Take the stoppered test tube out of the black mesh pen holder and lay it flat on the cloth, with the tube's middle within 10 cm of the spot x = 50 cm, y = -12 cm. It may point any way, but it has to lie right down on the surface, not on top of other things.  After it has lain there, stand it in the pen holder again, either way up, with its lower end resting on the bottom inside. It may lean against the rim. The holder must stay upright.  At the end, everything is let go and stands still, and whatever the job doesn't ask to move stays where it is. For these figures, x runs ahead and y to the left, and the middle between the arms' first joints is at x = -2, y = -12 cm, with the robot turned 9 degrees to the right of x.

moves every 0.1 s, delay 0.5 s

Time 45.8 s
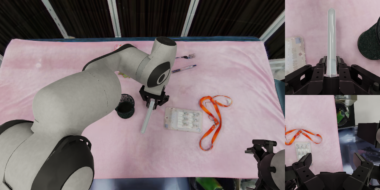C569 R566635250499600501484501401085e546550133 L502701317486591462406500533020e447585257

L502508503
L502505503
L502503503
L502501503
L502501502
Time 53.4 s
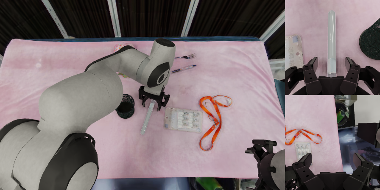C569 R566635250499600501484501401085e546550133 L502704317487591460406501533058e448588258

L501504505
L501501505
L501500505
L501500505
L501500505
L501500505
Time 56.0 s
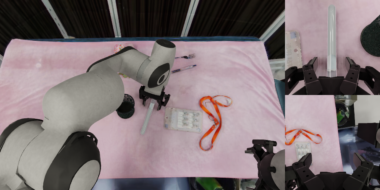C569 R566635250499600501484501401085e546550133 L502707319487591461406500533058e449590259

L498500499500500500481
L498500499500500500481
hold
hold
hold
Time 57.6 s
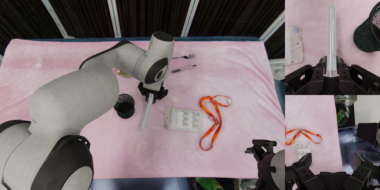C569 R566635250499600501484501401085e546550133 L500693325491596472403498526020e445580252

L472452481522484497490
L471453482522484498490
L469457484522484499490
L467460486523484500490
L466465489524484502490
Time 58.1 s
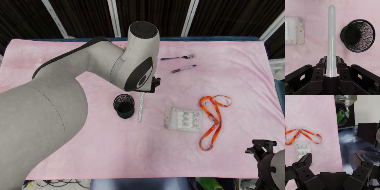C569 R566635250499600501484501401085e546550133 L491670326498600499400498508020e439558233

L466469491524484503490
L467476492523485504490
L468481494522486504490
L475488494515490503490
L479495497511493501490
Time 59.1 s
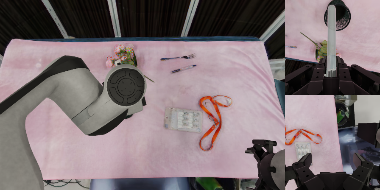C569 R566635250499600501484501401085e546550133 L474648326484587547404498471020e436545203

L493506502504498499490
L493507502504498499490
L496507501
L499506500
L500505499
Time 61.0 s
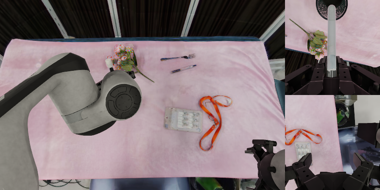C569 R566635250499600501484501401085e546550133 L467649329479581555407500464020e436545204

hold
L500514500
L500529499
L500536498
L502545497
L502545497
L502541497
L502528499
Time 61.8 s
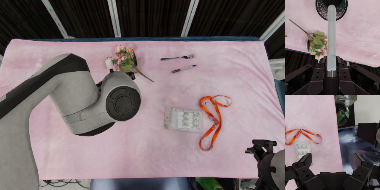C569 R566635250499600501484501401085e546550133 L467651329478580556407500464020e435545206

L501522501
L501517502
L501515503
L502514503
L502513504
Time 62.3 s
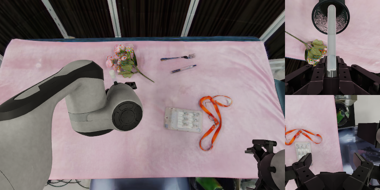C569 R566635250499600501484501401085e546550133 L468667326479581555407500464020e434547214

L502511504
L503510505
L503509505
L503509505
L503507506
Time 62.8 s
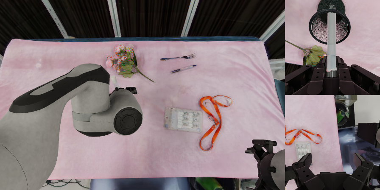C569 R566635250499600501484501401085e546550133 L468673325479581555407500464020e434549219

L502504506
L502502507
L501500507
L501499507
L502499507
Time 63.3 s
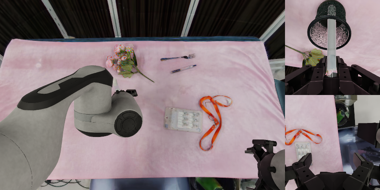C569 R566635250499600501484501401085e546550133 L468677324480581555407501464020e434550221

L502499507
L502500506
L501500506
L501500506
L501500506
L501500506
L501500506
L501500505
L501501504
L500501503
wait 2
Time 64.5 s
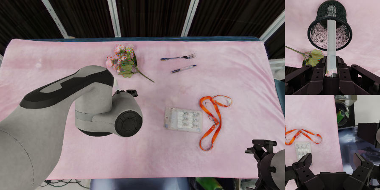C569 R566635250499600501484501401085e546550133 L468677325480581555407501464020e434550222

hold
hold
hold
L499499500500500501538
L500499500500500501538
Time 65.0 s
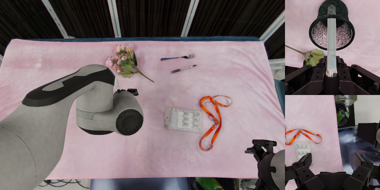C569 R566635250499600501484501401085e546550133 L469678325480581555407501465020e434551223

L500499499500500501538
L500498499500500501530
L504480487500500500518
L508461475500500500507
L511443463
L511429453
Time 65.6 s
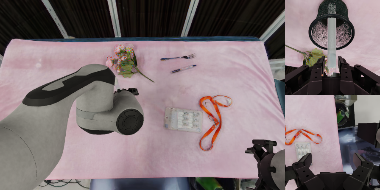C569 R566635250499600501484501401085e546550133 L469677326479581555407500464040e434551222

L503442457
L495462465
L489484474
L488499482497499502500
L491505486496499501500
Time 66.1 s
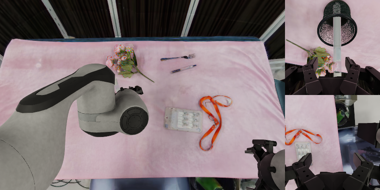C569 R566635250499600501484501401085e546550133 L474667322481582554407502464058e436548215

L493503491
L495500494
L496498495
L496498496
L496498496
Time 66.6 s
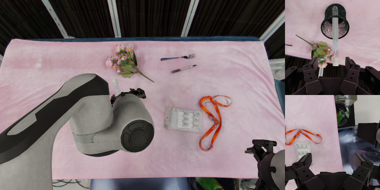C569 R566635250499600501484501401085e546550133 L474658315479580556406501465058e437544200

L496498496
L496498496
L496498496
L496498496
L496497496
L497497497
L499497497
L500497497
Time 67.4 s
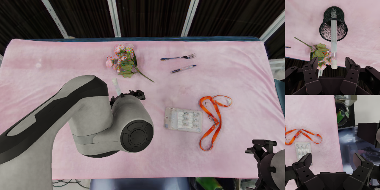C569 R566635250499600501484501401085e546550133 L474658315479581555406500465058e437544200

L500497498
L500497498
L499497498
L499497498
L499497498
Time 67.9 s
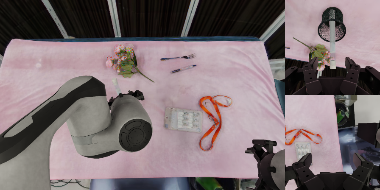C569 R566635250499600501484501401085e546550133 L473658314479581555407500464058e437544199

L499497498
L499497498
L500498498
L500498498
hold
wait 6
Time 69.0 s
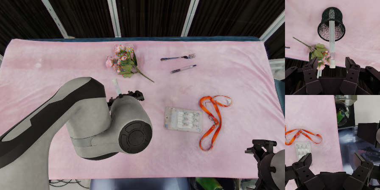C569 R566635250499600501484501401085e546550133 L473657314479581555407500464058e437544198

hold
hold
hold
hold
hold
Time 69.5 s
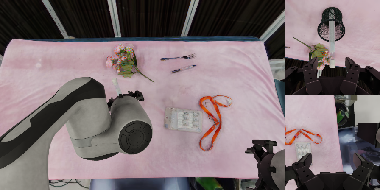C569 R566635250499600501484501401085e546550133 L473657314479581555407500464058e437544198

hold
hold
hold
hold
hold
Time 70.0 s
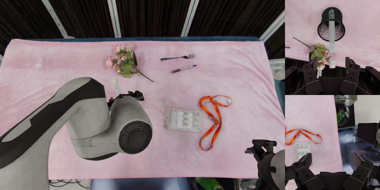C569 R566635250499600501484501401085e546550133 L473657314479581555407500464058e437544198

done
